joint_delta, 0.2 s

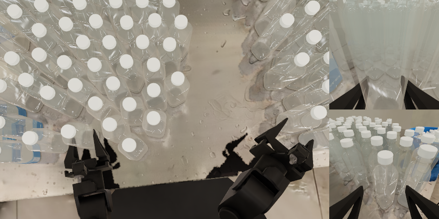R joints 8 4 26 -119 51 -65 68, 302 -263 171, 65 -72 -26, -74 -67 0, 66. L joints 3 -36 -62 111 42 67 19, 354 212 66, 99 11 -9, 11 -99 0, 49. Camera 267 23 872, 16 -2 -99, -10 -99 0

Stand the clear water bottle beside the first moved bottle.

R499504499502495498499499 L499500499499501500503517
